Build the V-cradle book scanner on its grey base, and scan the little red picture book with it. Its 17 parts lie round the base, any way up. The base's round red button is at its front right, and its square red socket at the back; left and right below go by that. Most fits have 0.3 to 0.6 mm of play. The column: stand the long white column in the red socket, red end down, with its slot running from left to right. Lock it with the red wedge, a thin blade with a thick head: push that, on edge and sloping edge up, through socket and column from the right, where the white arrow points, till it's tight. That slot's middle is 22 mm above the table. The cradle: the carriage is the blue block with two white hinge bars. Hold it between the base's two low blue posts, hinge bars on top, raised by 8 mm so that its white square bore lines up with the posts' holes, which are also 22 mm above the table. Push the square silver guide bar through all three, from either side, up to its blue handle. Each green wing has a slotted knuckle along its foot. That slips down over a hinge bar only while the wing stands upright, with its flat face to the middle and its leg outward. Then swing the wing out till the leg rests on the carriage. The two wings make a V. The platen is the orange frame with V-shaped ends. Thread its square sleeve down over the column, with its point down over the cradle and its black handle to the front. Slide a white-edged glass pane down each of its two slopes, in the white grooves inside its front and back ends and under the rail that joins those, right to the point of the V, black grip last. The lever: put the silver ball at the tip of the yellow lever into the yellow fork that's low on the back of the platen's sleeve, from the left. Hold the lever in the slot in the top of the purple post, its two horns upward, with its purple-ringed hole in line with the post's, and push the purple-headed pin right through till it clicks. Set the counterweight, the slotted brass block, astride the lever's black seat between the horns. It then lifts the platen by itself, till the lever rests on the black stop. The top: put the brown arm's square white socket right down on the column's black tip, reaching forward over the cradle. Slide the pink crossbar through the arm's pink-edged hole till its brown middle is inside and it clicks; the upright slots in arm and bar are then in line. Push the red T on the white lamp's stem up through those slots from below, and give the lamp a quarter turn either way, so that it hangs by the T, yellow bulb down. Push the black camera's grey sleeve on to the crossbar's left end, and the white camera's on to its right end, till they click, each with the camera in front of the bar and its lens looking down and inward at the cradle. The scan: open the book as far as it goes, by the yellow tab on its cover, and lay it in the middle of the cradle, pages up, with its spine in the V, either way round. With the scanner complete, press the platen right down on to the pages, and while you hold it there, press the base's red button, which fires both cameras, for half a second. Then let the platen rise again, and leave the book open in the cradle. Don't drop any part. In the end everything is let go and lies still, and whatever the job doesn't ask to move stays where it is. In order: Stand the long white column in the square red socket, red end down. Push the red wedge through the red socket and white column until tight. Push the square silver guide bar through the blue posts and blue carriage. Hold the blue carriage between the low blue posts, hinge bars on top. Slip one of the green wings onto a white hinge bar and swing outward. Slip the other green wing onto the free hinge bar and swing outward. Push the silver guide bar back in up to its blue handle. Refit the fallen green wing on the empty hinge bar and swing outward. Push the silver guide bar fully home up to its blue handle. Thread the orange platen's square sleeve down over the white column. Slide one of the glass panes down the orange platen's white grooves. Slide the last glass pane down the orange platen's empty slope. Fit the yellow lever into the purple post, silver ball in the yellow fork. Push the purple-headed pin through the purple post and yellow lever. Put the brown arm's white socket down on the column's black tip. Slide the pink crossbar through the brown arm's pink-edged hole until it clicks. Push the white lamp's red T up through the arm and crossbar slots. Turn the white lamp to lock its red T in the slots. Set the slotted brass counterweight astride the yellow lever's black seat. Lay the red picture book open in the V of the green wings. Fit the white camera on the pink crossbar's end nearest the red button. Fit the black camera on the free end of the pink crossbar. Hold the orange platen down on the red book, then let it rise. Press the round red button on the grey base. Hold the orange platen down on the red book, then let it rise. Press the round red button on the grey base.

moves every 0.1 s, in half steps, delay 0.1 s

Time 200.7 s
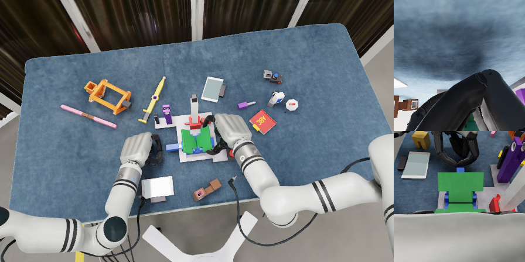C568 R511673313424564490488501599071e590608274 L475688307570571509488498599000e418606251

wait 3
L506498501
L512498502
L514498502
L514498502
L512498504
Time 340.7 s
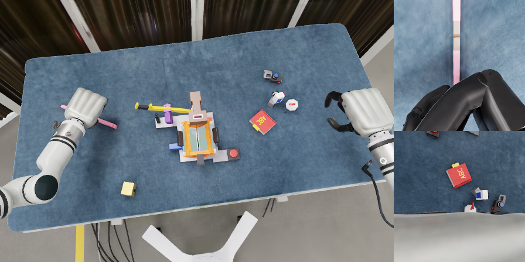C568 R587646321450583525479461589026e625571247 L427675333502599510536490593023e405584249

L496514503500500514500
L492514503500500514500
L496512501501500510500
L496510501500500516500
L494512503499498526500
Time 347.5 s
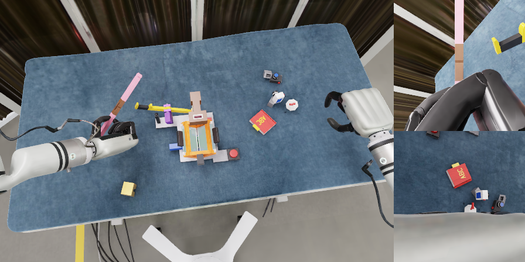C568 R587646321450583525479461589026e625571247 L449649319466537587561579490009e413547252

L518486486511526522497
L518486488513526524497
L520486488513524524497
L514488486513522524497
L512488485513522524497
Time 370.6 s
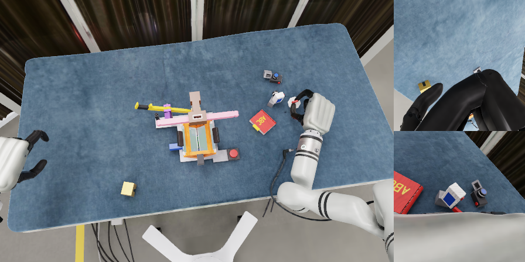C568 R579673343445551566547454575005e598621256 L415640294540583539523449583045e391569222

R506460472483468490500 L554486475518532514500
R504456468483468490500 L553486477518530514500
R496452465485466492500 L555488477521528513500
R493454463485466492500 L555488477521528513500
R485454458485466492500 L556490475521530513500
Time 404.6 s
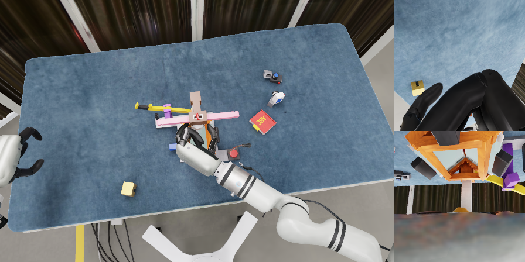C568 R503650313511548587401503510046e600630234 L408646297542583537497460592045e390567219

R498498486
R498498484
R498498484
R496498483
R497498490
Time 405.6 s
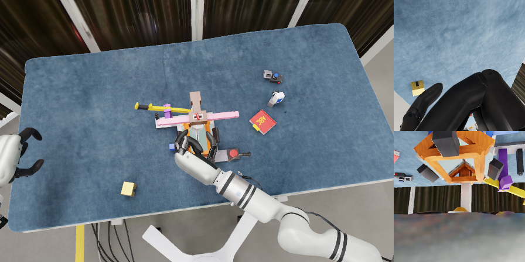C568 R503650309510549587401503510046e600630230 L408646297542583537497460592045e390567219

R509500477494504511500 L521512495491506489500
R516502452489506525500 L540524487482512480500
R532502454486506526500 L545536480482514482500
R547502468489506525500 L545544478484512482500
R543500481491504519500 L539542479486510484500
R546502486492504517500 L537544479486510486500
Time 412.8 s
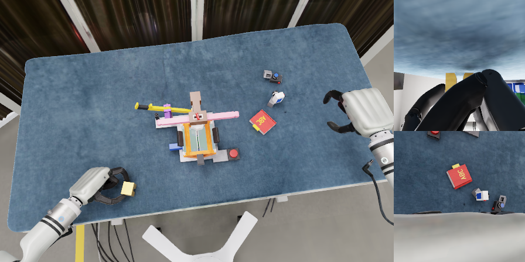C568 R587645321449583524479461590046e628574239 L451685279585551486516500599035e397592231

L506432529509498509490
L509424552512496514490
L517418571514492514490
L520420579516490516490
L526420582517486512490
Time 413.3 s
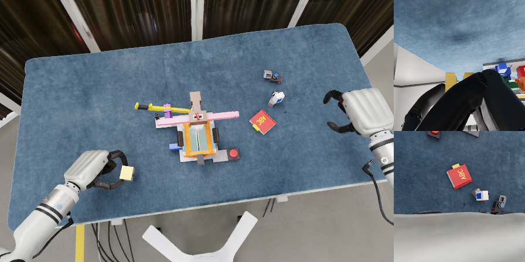C568 R587645321449583524479461590046e628574239 L453669290578562493514493599035e395580234

L530422583519482511490
L532426583519478511490
L534428583519474511490
L533442573513476508490
L530456564507480505490
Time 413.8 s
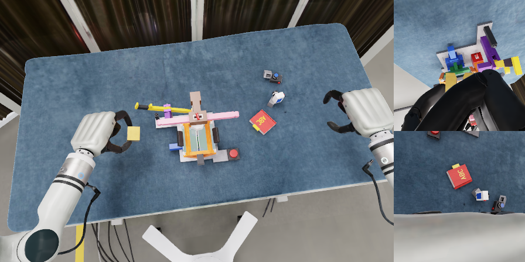C568 R587645321449583524479461590046e628574239 L460651311567572517499478598035e400577245

L528462560505482505490
L521472537504488502490
L517486537494494503490
L514496544485494506490
L520486549489496505490
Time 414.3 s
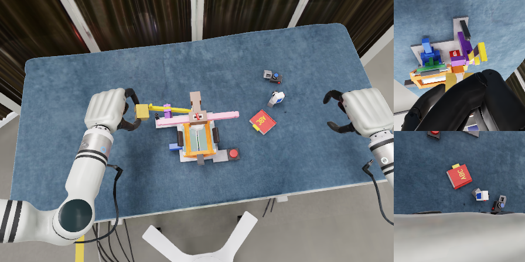C568 R587645321449583524479461590046e628574239 L465646323561576523488480597035e410576256

L517490537492496503490
L509500527485500504490
L507504521479506503490
L503502521481506504490
L504500515488504502490
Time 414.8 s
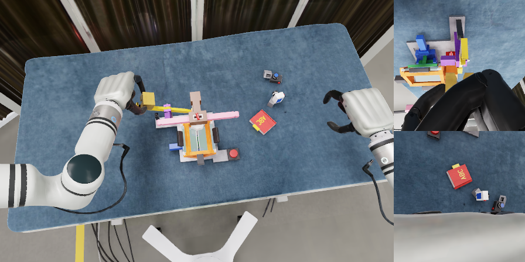C568 R587645321449583524479461590046e628574239 L468646331558581511489494599035e416567261

L501504508
L496508503
L492510501
L492512499
L494506501
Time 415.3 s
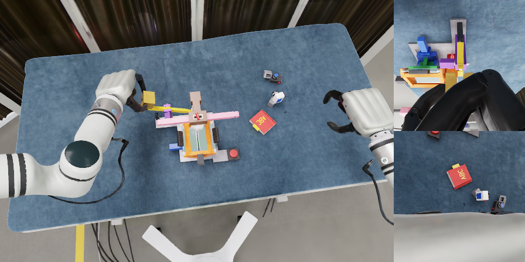C568 R587645321449583524479461590046e628574239 L468648332558581507491498600035e417565262

L496502501
hold
hold
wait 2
L494502501502498500490
L492504501
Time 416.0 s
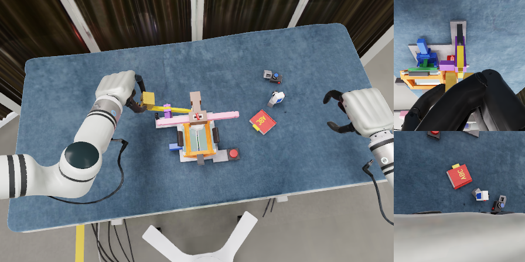C568 R587645321449583524479461590046e628574239 L467649332558581507490498600035e417566262

L494506499
L498508500
L498510500
L496510498
L496508499
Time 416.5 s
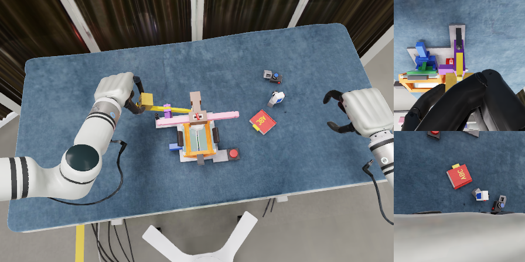C568 R587645321449583524479461590046e628574239 L466651332558581508490497599035e416568261

L496508499
L496508499
L496510499
L496508499
L496508499
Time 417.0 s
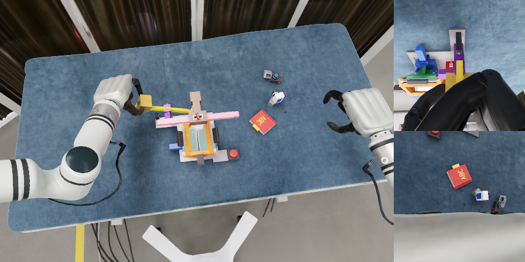C568 R587645321449583524479461590047e628574239 L465653332558581508490497599035e415570261

L496508499
L496510499
L496512499
L494512499
L494510499
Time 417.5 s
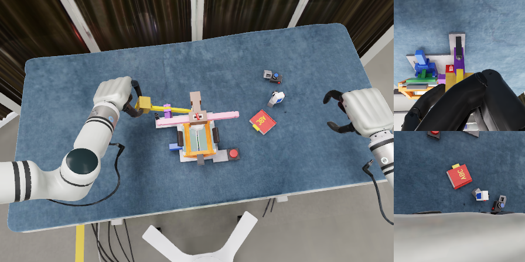C568 R587645321449583524479461590047e628574239 L464655332558581508490497599035e415572261

L496510499
L496510499
L496510499
L496508499
L496506499
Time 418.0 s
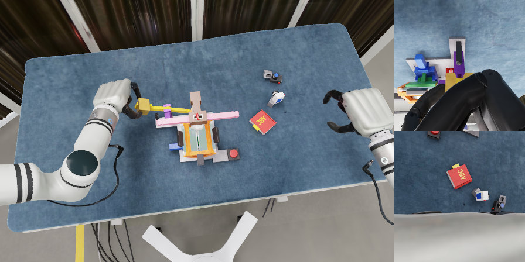C568 R587645321449583524479461590047e628574239 L463658332558581508490497599035e414573260

L498504500
L498504500
hold
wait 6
L498500500500500500522
L498500500500500500522
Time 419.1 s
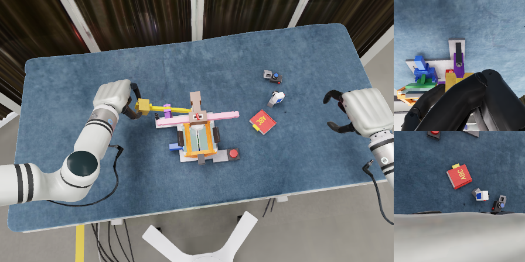C568 R587645321449583524479461590047e628574239 L462659332558581508490497599035e414574260

L500500498500500500516
L502498500500500500505
L502500500
hold
hold
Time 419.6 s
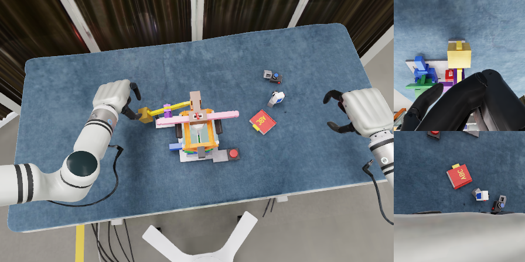C568 R587645321449583524479461590047e628574239 L462659332558581508490497599043e414574260

L492486499
L484472500
L472458498
L467454494
L478472497
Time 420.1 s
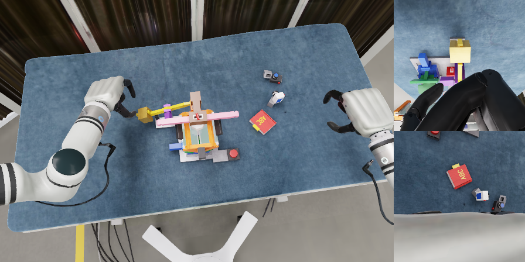C568 R587645321449583524479461590047e628574239 L458653331558581508490497599043e412569258

L492492501
hold
hold
hold
hold
R498502504504498484481 L479486489509498505500
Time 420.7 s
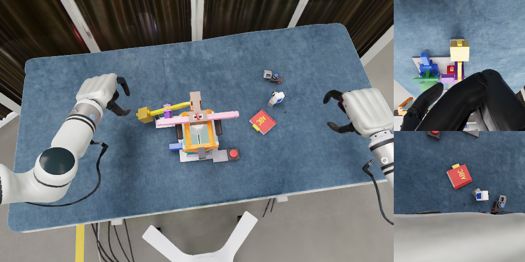C568 R587645321449583524479461590047e628574239 L456650331558581508490497599043e409566256

R495504507506494469481 L456472478519496509500
R485508506506494472494 L439478472521494509500
R483516506505496476500 L434490465519492511500
R481520506505496478500 L436496461515492510500
R475524505505496480500 L439498460513494508500
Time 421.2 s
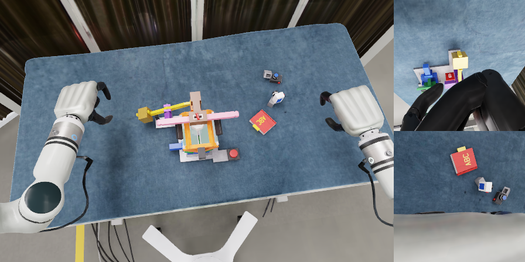C568 R586648323471592528466463586034e627576241 L445646324551583523486482597043e403569248

R473528503505496480500 L439502460513494510500
R472530500503496480500 L437502458513494510500
R482520502501498490500 L463502473507496505500
R476522501501496490500 L461504471505498505500
R472532500505496480500 L452500464507500507500
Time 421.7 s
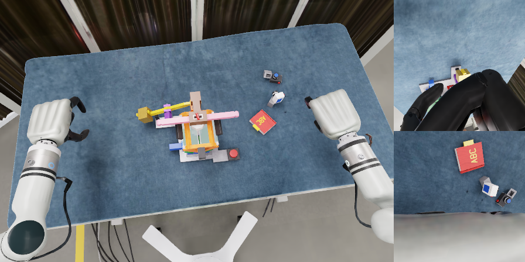C568 R581653323487594530457467584034e626585245 L431646315545583533484471594044e396573238

R462538499505494480500 L437504456507498509500
R474526499501496490500 L461500475505498505500
R472528498502498488500 L461502471503502504500
R464538497505496478500 L453498462505506505500
R448546493503492480500 L436502451505506509500
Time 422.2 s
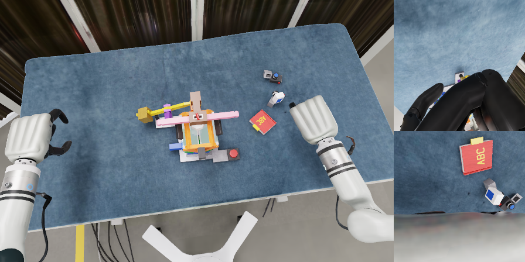C568 R574661324504594534448473581034e622595249 L420646307542583538486465593044e392572228

R468528498501496490500 L463502471503504506500
R464530497503496490500 L471500474503508504500
R456542496505496478500 L469496472506514503500
R441550490503494478500 L456500464503514506500
R439546490505496480500 L479500479501508504500
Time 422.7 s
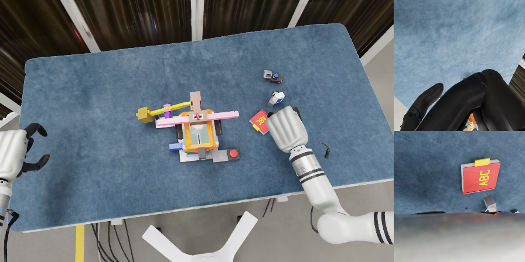C568 R566669323517591537441479578034e615607252 L411646299542582539493461592044e390569220

R439546490505496478500 L493502493
R439542488505496480500
R461524493503498490500
R469518494501500490500
R470518496504500484500
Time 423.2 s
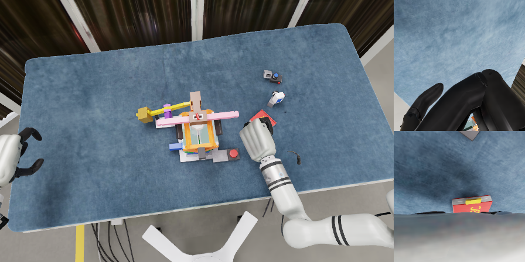C568 R553679321533585542435488575034e601621253 L408646297542583538496460592044e390568218

R462518495504500488500
R470514496503500490500
R476512495501500492500
R484508496501500492500
R484506500503502490500
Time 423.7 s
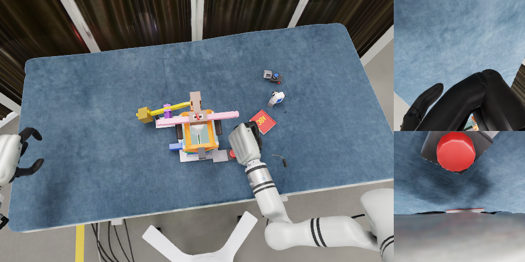C568 R546683320542579544434494575034e593627253 L408646297542583538496460592044e390568218

R484506502504502484500
R482506500504502484500e460512511
R482506500504502484500e458510511
R486502500504500488500
R490502499
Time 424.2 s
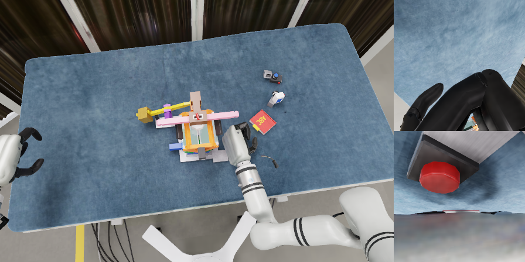C568 R543684321553571546435500576034e585629254 L408646297542583538496460592044e390568218

hold
hold
hold
R511504507
R520508517
R524506519
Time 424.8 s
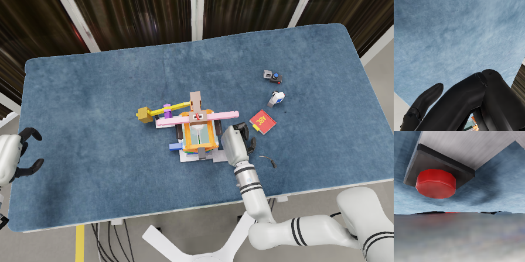C568 R543685321554571546435500576034e585630254 L408646297542583538496460592044e390568218

R520504517
R516504514
R515502512
R513502512
R509500509
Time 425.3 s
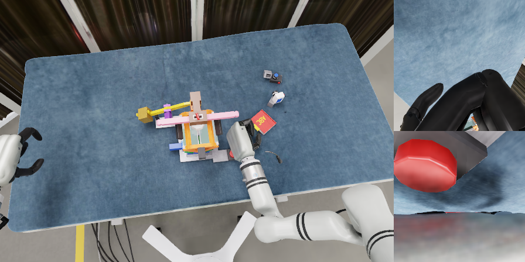C568 R548687325554571546435500576034e586628255 L408646297542583538497460592044e390568218

R509500509e498492514
R511502509e498492514
R507500507
R504500502
hold
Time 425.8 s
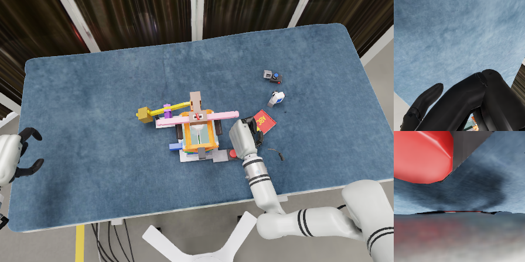C568 R549687327554570546435500576034e587627257 L408646297542583538497460592044e390568218

hold
hold
R502500502500502502468
R502502502500502502468
R502502500500500500484
R500500500500500500484
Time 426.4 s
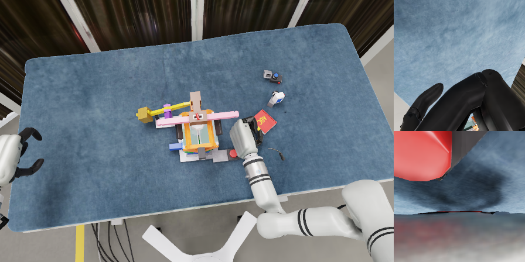C568 R550687327554571546435500576022e587626257 L408646297542583538497460592044e390568218

R498500500500500500484
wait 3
R500492500488500513490
R502484500479502523490
R506482503477502525490
R507482505477502525490
R509480505477500525490
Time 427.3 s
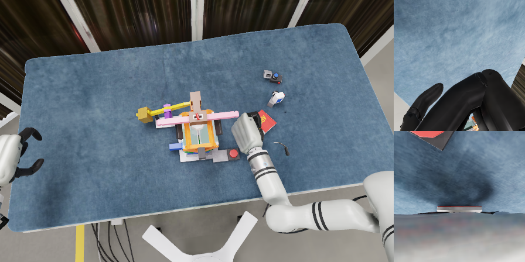C568 R550684327543583535436501577022e595620260 L408646297542583538497460592044e390568218

R509480505479500525490
R511482506479500525490
R513482508477502525490
R513484508477502523490
R513484508479500523490
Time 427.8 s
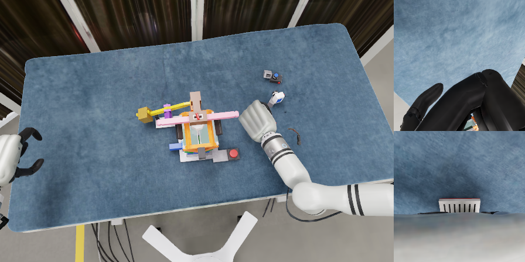C568 R551680328520597515436501577022e606606263 L408646297542583538497460592044e390568218

R515484510479500523490
R519486511479500523490
R519486512479500523490
R521486513479500521490e523454491
R521488513479500521490e522468485
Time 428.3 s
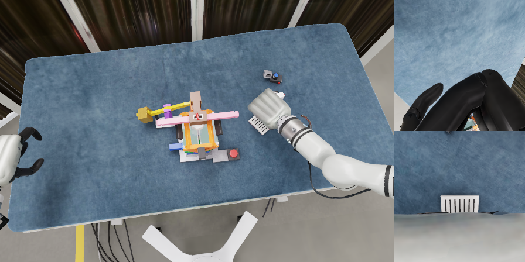C568 R553676330495600495436501577022e614594262 L408646297542583538497460592044e390568218

R523490513479500521490
R522492515479502521490
R520494515479502523490
R517494512479502525490
R519498511476502527490
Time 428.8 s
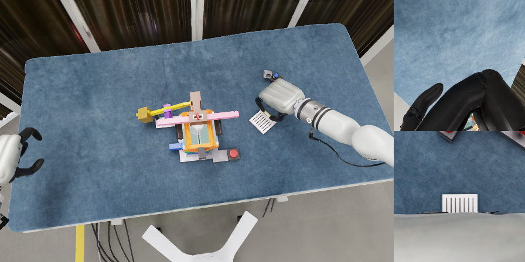C568 R557674334474593475436503577022e618595256 L408646297542583538497460592044e390568218

R515496512476502527490
R510494513476502527490
R505476509488502515490
R503460504
R504450501
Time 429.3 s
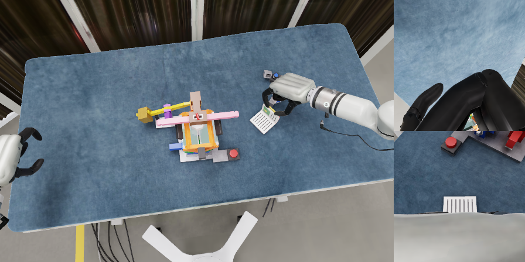C568 R559670336457582461436503577023e616601255 L408646297542583538497460592044e390568218

R506450503
R504470501
R504490501
hold
hold
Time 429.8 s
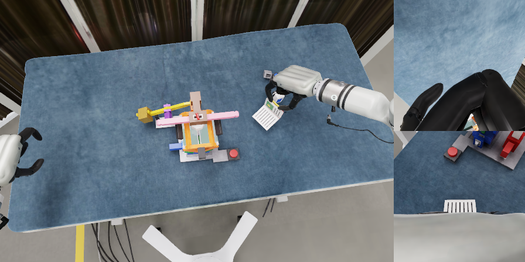C568 R560663336458582461436503577023e618593256 L408646297542583538497460592044e390568218

hold
R494492487484500496490
R487484472469502492490
R477478461469504488490
R472478450471506488490
R482488465485500490490
R480492467489506494490
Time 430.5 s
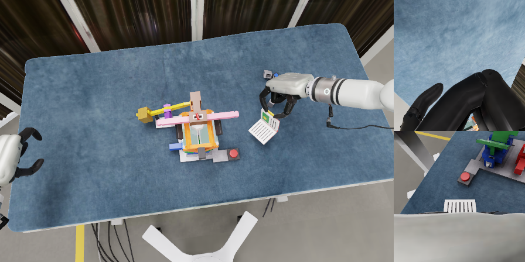C568 R554659326459572444441526576023e616575263 L408646297542583538497460592044e390568218

R468494453480518501490
R473496458486510498490
R473500462490514503490
R462502455487524508490
R474504464491514505490
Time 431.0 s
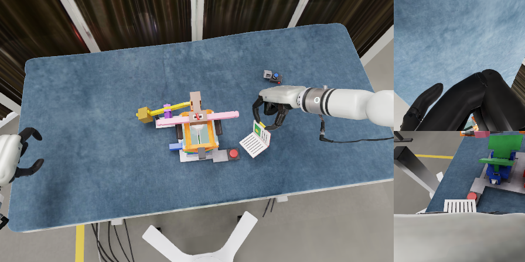C568 R547658318450563441451535580023e611563267 L408646297542583538497460592044e390568218

R476504469495514507490
R464506465494526517490
R458512452495526520490
R460512454497526522490
R459514456499526526490
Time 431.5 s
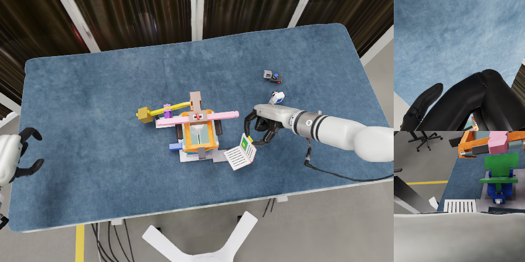C568 R538660307429550451465535587023e608560269 L408646297542583538497460592044e390568218

R461516459499526526490
R461518459500524528490e525588491
R461516461504522531490
R465516461504522531490
R466514463506522531490
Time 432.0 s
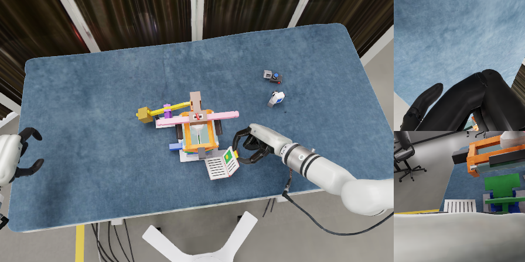C568 R529663298412534468476526593023e613577267 L408646297542583538497460592044e390568218

R468514468508518533490
R471514472508516531490
R484514484504510517490
R484508484506508519490
R484502486511508526490
